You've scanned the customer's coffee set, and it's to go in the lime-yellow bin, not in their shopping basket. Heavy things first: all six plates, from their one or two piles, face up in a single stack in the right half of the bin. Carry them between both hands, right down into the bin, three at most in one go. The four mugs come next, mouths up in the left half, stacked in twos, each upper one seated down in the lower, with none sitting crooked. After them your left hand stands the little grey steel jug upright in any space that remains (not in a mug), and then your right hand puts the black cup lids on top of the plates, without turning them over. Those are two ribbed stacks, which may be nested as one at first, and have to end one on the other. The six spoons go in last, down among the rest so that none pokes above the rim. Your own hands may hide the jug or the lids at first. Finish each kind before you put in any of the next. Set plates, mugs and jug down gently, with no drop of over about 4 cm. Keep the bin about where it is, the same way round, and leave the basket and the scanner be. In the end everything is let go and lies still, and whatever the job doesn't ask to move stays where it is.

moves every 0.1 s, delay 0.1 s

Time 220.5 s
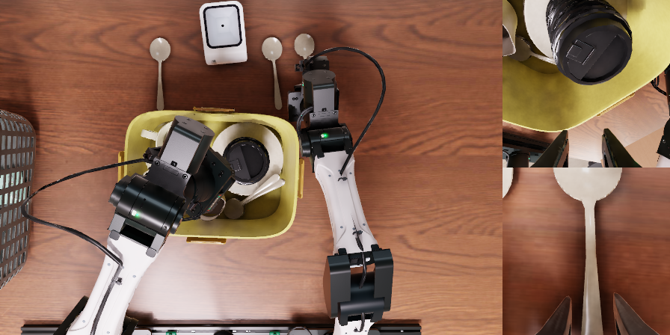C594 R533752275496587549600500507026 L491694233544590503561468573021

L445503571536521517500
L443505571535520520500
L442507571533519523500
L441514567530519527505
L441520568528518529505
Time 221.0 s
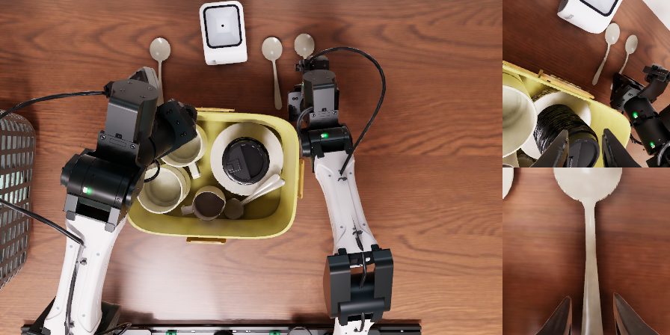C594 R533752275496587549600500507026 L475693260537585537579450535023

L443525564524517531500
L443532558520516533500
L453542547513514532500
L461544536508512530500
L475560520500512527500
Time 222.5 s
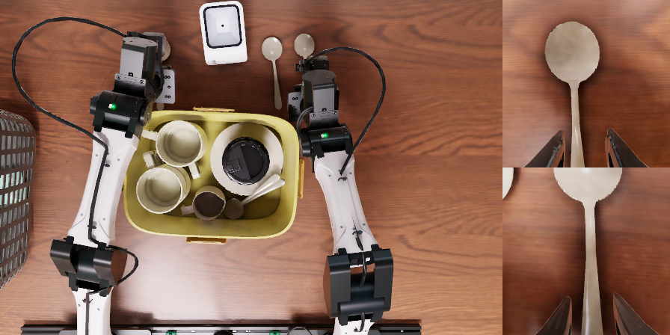C594 R533752275496587549600500507026 L455742281507594535600495493026

L493508501499501505500
L494507501500500504500
L496502503
L498497503
L498497501
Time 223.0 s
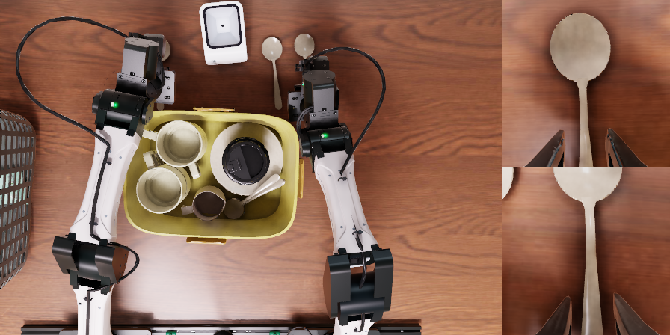C594 R533752275496587549600500507026 L453745281504594533600499492026

L499497501
L500498501
L500498500
hold
hold
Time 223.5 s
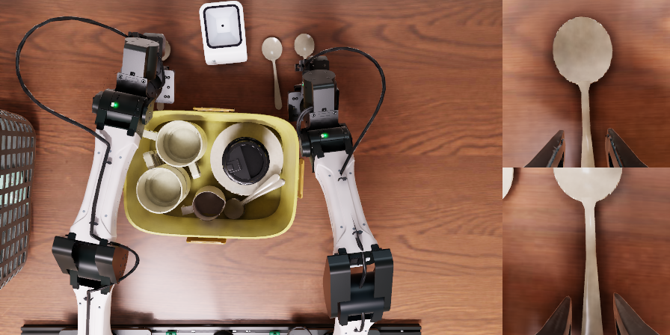C594 R533752275496587549600500507026 L453745281503594534600500492026

L500496500
L500495501
L500495501
R500500500500500500474 L500495501
R500500500500500500474 L500496501
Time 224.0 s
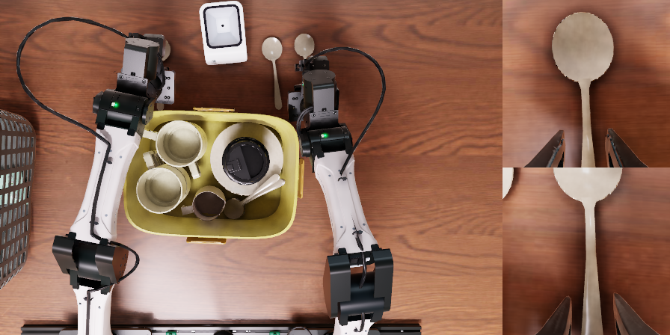C594 R533752275496587549600500507019 L453746281503594533600500492026

R500500500500500500489 L500495501
R500500500500500500489 L501496501
R500499500500500500489 L501496501
R500470506502497498490 L501496501
R501440512505495495490 L500496501
R498424510501486488490 L501496501
R494412510500477483490 L501496501
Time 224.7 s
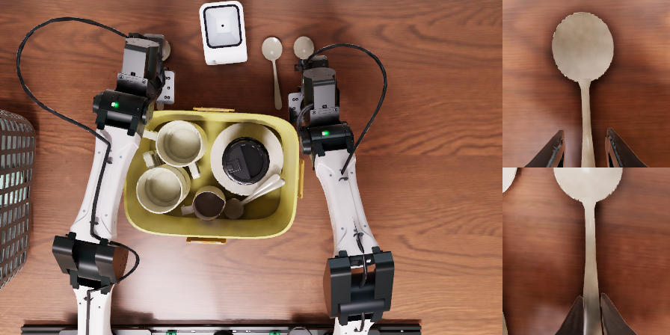C594 R533749274497590544599498510012 L453746281503594533600500492026

R497400511503471480490 L501496501
R496401510505468479490 L500496501
R498399507512467478490 L500496501
R500397506519468477490 L501496501
R500407493517469476490 L501496501
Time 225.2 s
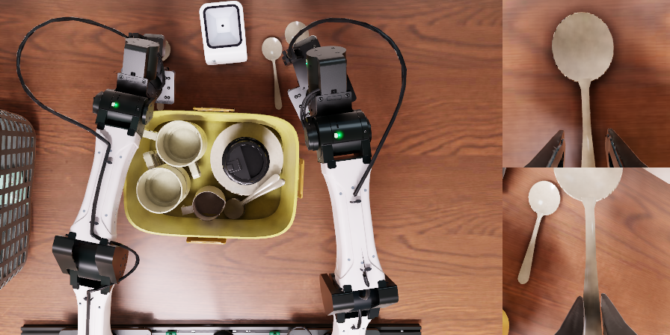C594 R532713276501590544587477543012 L453746281503594533600500492026

R498402483516469475490 L500496501
R492405468512469476490 L500497501
R487414457507469476490 L500497501
R482437443499470477490
R480455438493470479490
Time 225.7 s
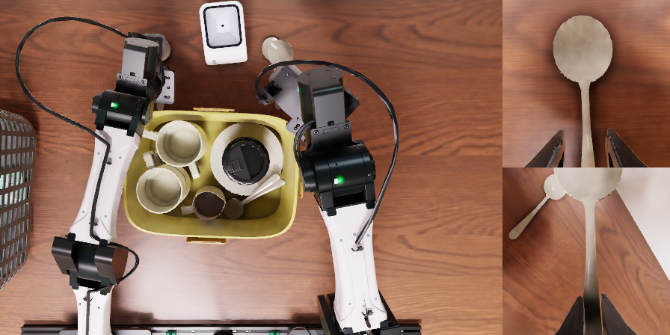C594 R530693268506587550558457569012 L453745281503594534600500492026

R480474431486471480490
R482487429482472481490
R480488428486471484490
R478486424489469486490
R479486425491470490490
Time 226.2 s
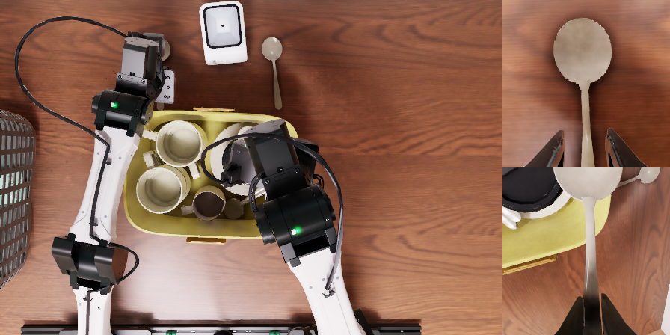C594 R519690238512596526510473596012 L453745281503594534600500492026

R480490429492471493490
R487512447488478493490 L500502499
R491530462484484492490
R498546480481492492490
R502555492480497492490 L500502499
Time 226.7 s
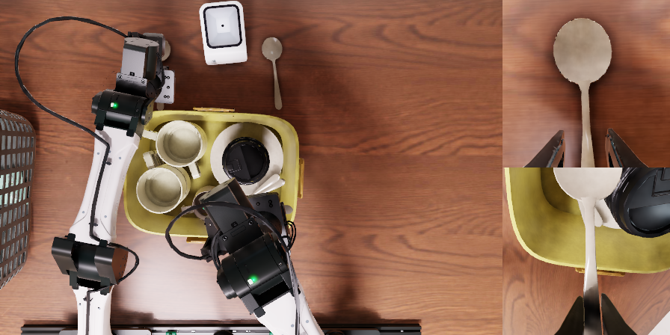C594 R511696216517598512478492597012 L453744281503594534600500492026

R502554496483499493490 L500502499
R501545496488499495490 L500502499
R502532496494500498490 L500502499
R502528497 L500502499
R502525496 L500502499
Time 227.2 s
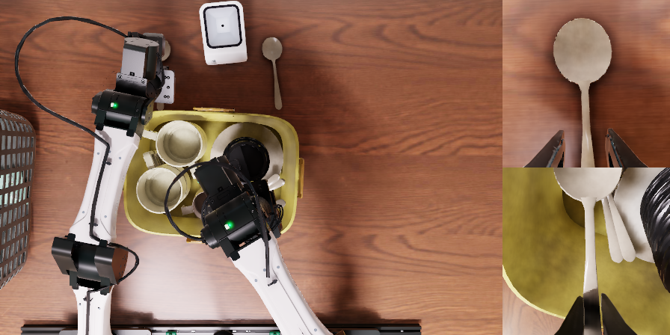C594 R511716215525597496475510596012 L453744281503594534600500492026

R503521495 L500502499
R502517495 L500502499
R502515496
R502510496
R502505496
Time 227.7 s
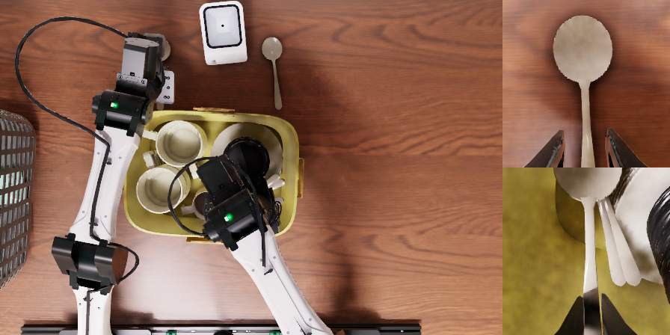C594 R511724215525597496475510596012 L453745281503594534600500492026

R502502496
R502501497
R501501498
hold
hold
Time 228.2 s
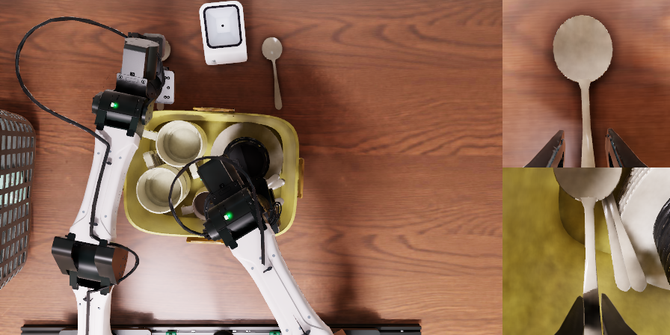C594 R511725214525597495475512596012 L453745281503594534600500492026

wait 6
R500499500500500500514 L500507500498500500500
R500499500500500500511 L500513500497499501500
R498477503504500502508 L500521500497499501500
R496455506507500504500 L500533500496499501500
R496439508512509506500 L500537497495499501500
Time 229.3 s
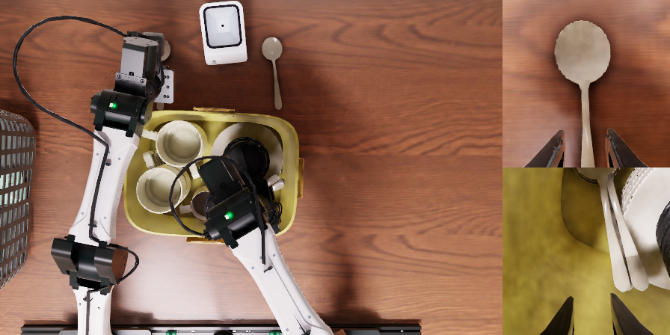C594 R511725214525597494476513596023 L453743281503594534600499492026

R496430510518518508500 L499538495494499501500
R503444521520528507500 L499535494494499501500
R508461533520534506500 L499534494493499501500
R513475546519538507500 L499533494494499501500
R515483552518539508500 L499532494494499501500
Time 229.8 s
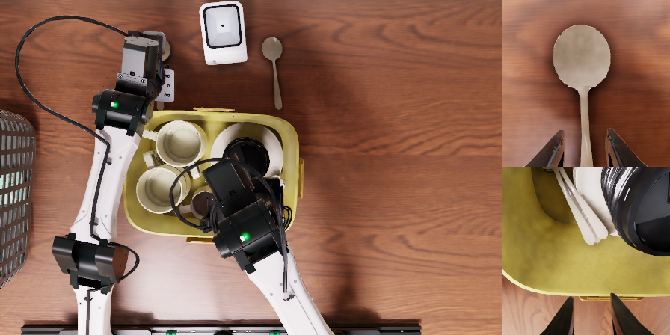C594 R511706220519598505495496600023 L453744282504593536600499492026

R514492556516539509500 L499525495495499501500
R513495556514538511500 L500516497497499501500
R512495558516537513500 L500507499
R512496558517537514500
R511496557518535516500
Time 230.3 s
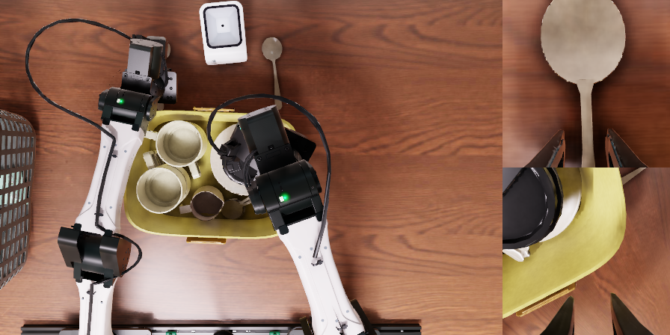C594 R519702244512597520546477586023 L453753280502595530600500493026

R510497556519534518500
R510502553518533519504
R510506551516533520500
R510518547512534521500
R510530545509534523500
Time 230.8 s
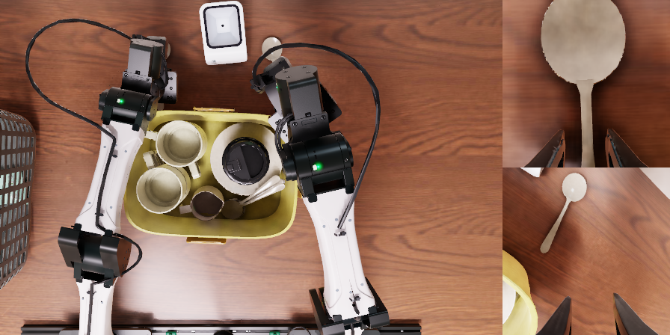C594 R525703268504590543581472552026 L453753280502595530600500493026

R508547539503535524500
R508563531497535524500
R503573519493531521500
R500569511492528518500
R497541502494519512500
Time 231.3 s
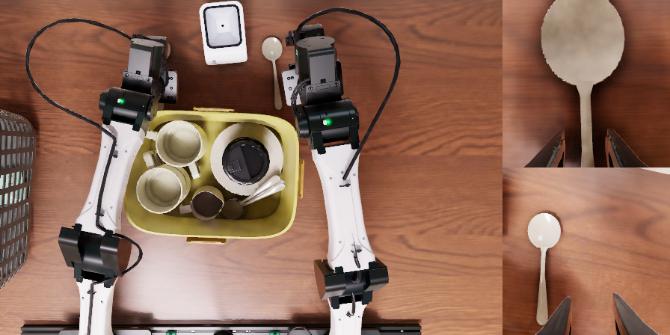C594 R529724282499589546599493514026 L453753281502595531600500493026

R497520501497512508500
R498507501499507504500
R499504501500505503500
R499505501500504502500
R499504500499503501500
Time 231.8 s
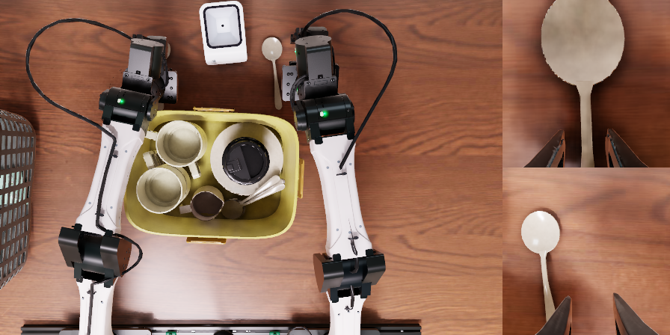C594 R528731282498590543600501503026 L453753281502595531600500493026

hold
hold
R499499503
R499497502
R499497502
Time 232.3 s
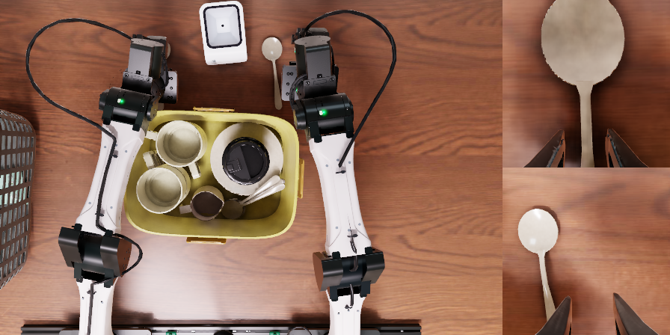C594 R528732282498591542600502501026 L453753281502595531600500493026

hold
hold
hold
hold
hold
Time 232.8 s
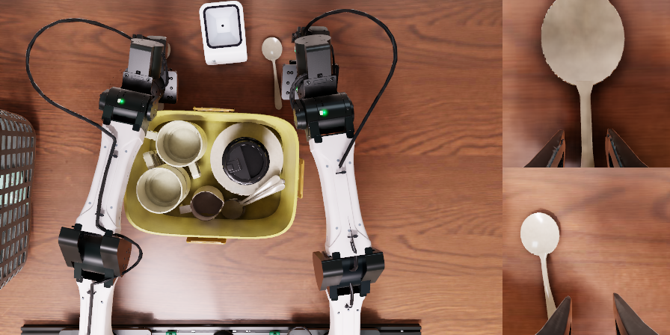C594 R528731283498591542600502501026 L453753281502595531600500493026

hold
hold
hold
L500500500500500500474
L500500500500500500474
L500500500500500500492
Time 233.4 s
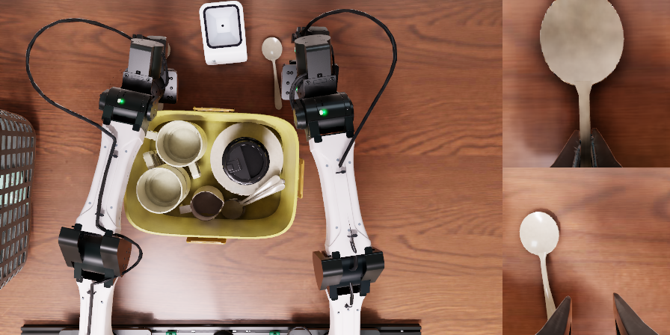C594 R528732283498591542600502501026 L453753281502595531600500493007

L500500500500500500493
L500500500500500500493
L500500500500500500493
L502469507506500498493
L503439515512500497493
L505412521519500496493
L506389526525500495493
L504376519527500494493
L502372512526500494493
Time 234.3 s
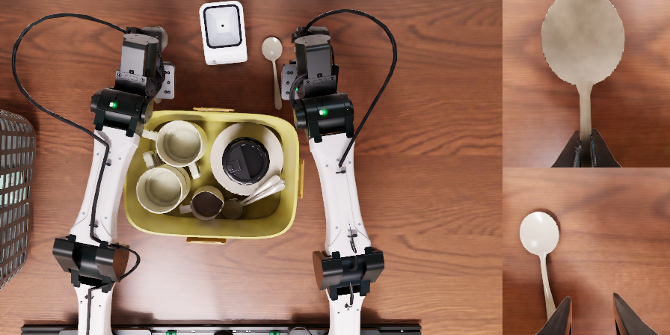C594 R528732283498591542600502501026 L454737285504591541600499493007

L505383496521500493493
L508399485515499492493
L516421471507498490493
L524436462501496488493
L535450450495494484493
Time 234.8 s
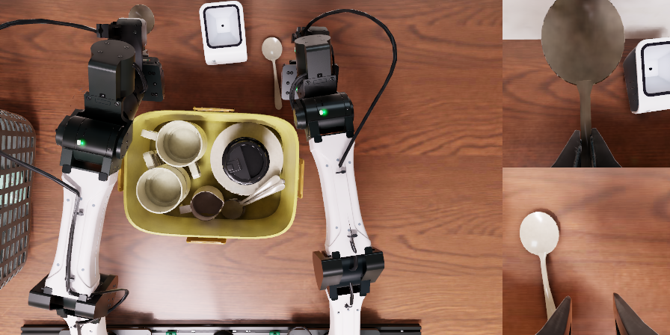C594 R528732283498591542600502501026 L455704284508581558600494494007

L543457440490491481493
L547465431485488480493
L549475427481486481493
L549481428480483482493
L549481429480481483493
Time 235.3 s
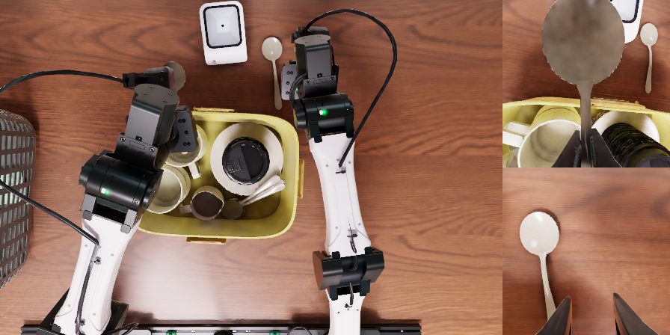C594 R528732283498591542600502501026 L471696259515591539598481506007

L549478428482480484493
L548476428482479486493
L546484424480477488493
L545494423478474489493
L539501430477470488493
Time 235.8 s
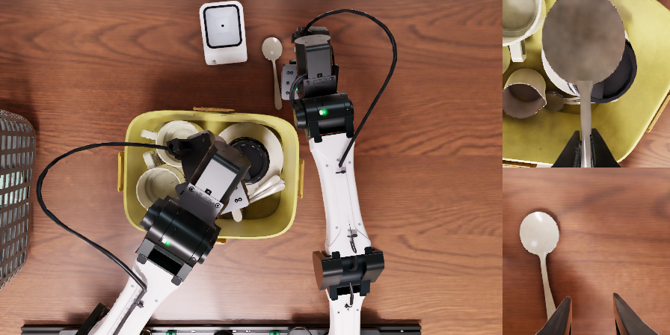C594 R528732283498591542600502501026 L493696226519597511591478535007

L535502438476467486493
L521504460475463486493
L509506476473462486493
L504516486471463489493
L500524492468464492493
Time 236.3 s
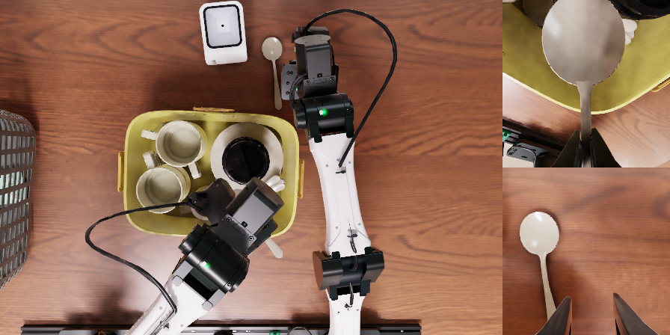C594 R528732283498591542600502501026 L505702208530595492568485572007

L499521495468466493493
L501521496469468493493
L502530496475476495493
L501536495481483497493
L500537494487490498493
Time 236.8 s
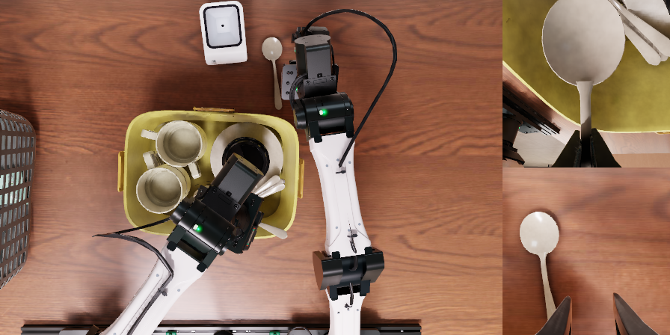C594 R528732283498591542600502501026 L506712208541588477537506593007

L498536494490494499493
L497532494493496500493
L497529494494497500493
L497524494495498500493
L497522494495498500493
